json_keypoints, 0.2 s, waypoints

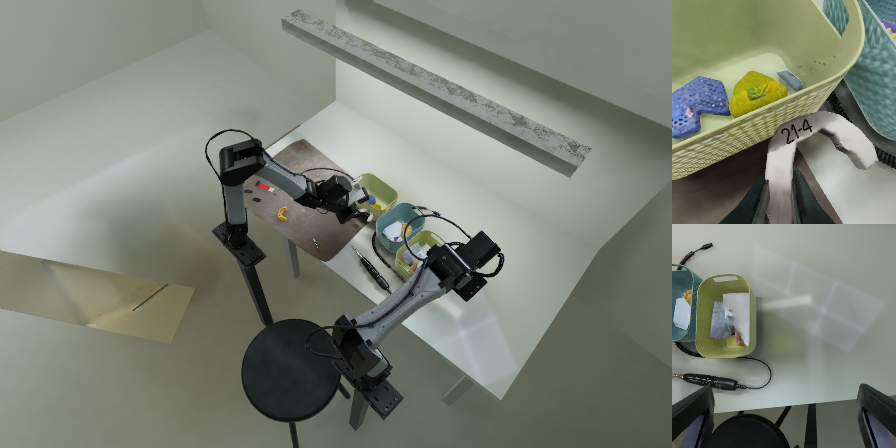R 283 -320 305, 53 13 -84, -2 -99 -16, 83. L 366 96 59, 65 -30 -70, -39 -92 3, 13. Camera -263 -464 1207, 39 41 -82, 73 -68 0
{"right": {"points": [219.2, -334.9, 405.5, 283.9, -268.7, 313.3, 281.8, -370.6, 296.5]}, "left": {"points": [287.6, 131.9, 142.5, 359.3, 80.8, 59.2, 372.2, 111.5, 58.2]}}

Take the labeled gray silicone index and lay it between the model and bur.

{"right": {"points": [216.9, -302.3, 384.8, 283.3, -213.8, 318.9, 273.5, -292.6, 269.5]}, "left": {"points": [242.0, 135.1, 167.2, 330.6, 81.2, 105.2, 337.0, 108.6, 97.3]}}
